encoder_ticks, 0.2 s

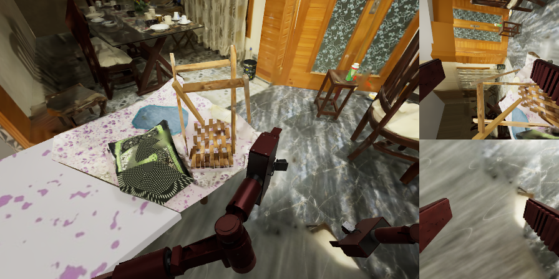R joints 130 -56 -90 -74 47 73 -45, 546 -502 80, 30 18 -94, 55 -83 1, 76. L joints 23 105 -20 -81 32 52 23, 655 -178 500, 85 -51 -16, -18 0 -98, 92. Base. Camera 257 2 921, 71 1 -70, 0 -100 -2
3529,1412,1029,1207,2584,2877,1534,76,2309,3242,1823,1131,2415,2643,2307,92,0,0,2048

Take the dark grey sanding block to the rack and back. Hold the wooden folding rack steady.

3529,1412,1029,1207,2583,2877,1534,75,2309,3242,1823,1131,2415,2643,2307,92,10,-3,2056
